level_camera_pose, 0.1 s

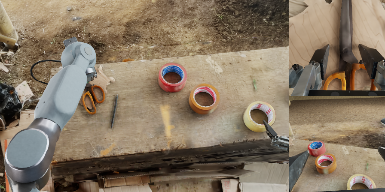R 369 917 360, -39 28 88, 92 1 40, 101. L -218 1175 584, -11 97 23, 91 0 41, 45. Camera 1192, 0 91 41, 100 0 0
R592729340461528588592501540101 L445794396489597523591500541045

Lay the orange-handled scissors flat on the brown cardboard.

L446790396490597523591500541046
